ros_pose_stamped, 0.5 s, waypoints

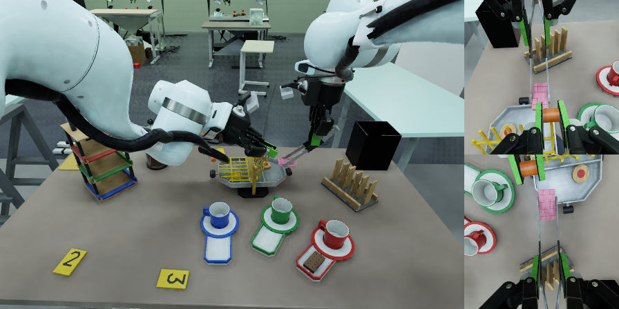R 539 -223 189, -1 5 -100, 100 -2 -1, 29. L 521 -103 157, 6 -87 -50, -100 -6 0, 22. Camera -94 1 563, 83 1 -57, 1 -100 1
right_pose: {position: {x: 0.5387, y: -0.2225, z: 0.1886}, orientation: {x: -0.714, y: -0.700, z: -0.015, w: 0.022}}
right_gripper: {position: 0.0292}
left_pose: {position: {x: 0.5207, y: -0.1034, z: 0.1571}, orientation: {x: 0.631, y: -0.593, z: 0.366, w: 0.342}}
left_gripper: {position: 0.0225}

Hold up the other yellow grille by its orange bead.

right_pose: {position: {x: 0.3714, y: -0.1737, z: 0.1979}, orientation: {x: -0.891, y: -0.452, z: -0.028, w: 0.013}}
right_gripper: {position: 0.0280}
left_pose: {position: {x: 0.5207, y: -0.1037, z: 0.1571}, orientation: {x: 0.630, y: -0.593, z: 0.365, w: 0.343}}
left_gripper: {position: 0.0002}
